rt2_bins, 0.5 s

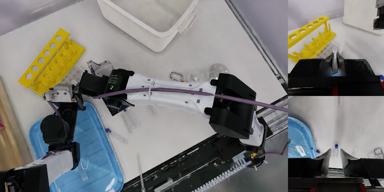R 298 17 43, 21 5 -98, 8 -100 -4, 35. L 428 124 55, 86 -49 -16, -49 -87 1, 10. Camera 156 9 757, 18 -10 -98, -47 -88 1

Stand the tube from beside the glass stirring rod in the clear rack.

0 128 128 118 124 132 128 144 128 128 128 128 128 128 148
